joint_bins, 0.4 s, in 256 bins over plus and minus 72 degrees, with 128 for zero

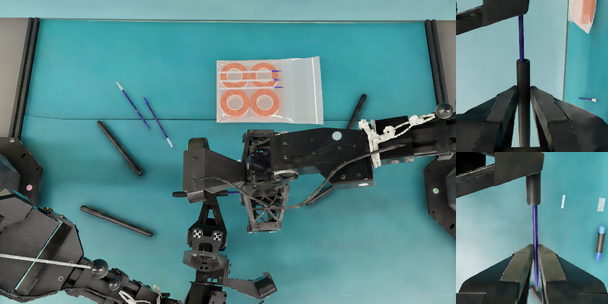R joints 3 13 9 0 60 -1, -18 -31 110, 0 15 -99, 100 5 1, 2. L joints -30 46 -1 74 106 -45, -29 33 103, 99 -12 1, 2 3 -100, 8. Camera -167 7 801, 30 0 -95, 1 -100 0

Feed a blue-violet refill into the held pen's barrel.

128 132 121 128 132 128 0 128 128 128 128 128 128 0
